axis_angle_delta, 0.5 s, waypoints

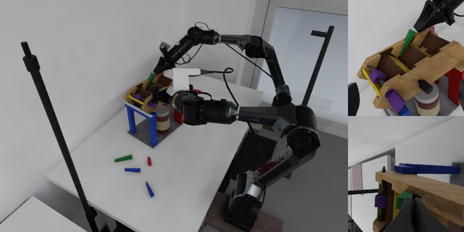R 497 5 262, 40 76 -51, -2 -55 -84, 0. L 337 191 323, 73 -61 -31, -67 -73 -15, 88. Camera -27 787 775, 38 -68 -63, -87 -49 0

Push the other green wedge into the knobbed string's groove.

right position: -0.1 -0.7 1.3; rotation: 0.40 -0.85 -0.35 1.5
left position: 0.0 0.0 0.0; rotation: 0.54 0.84 -0.10 0.1; gripper: 8.8
